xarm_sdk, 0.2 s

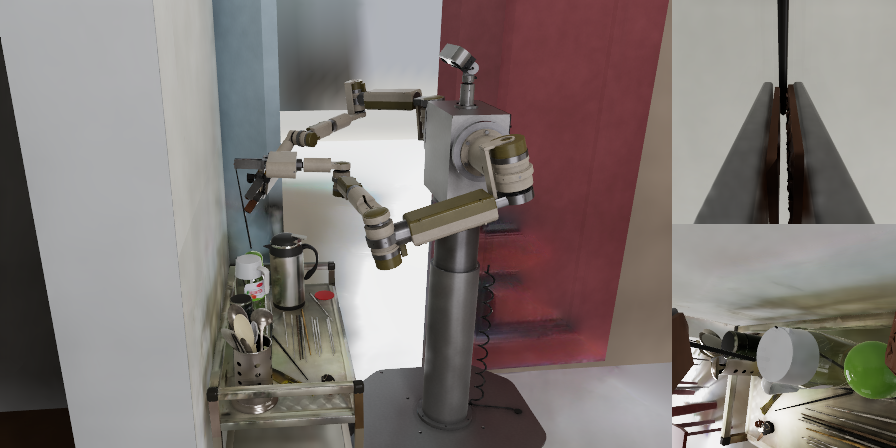R 652 -157 397, 51 65 -57, 10 -70 -71, 84. L 667 2 567, 100 -7 3, 7 100 -2, 2. Camera 552 1717 1000, -9 -93 -34, -100 10 0
right.set_servo_cartesian([652.0, -156.5, 396.7, -128.6, -24.6, -19.4])
right.set_gripper_position(850)
left.set_servo_cartesian([667.0, 2.4, 566.9, -39.1, 87.9, -43.0])
left.set_gripper_position(20)

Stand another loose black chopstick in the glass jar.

right.set_servo_cartesian([652.1, -156.7, 397.0, -128.6, -24.6, -19.4])
left.set_servo_cartesian([667.8, 2.3, 559.1, 5.7, 87.4, 1.3])
left.set_gripper_position(0)
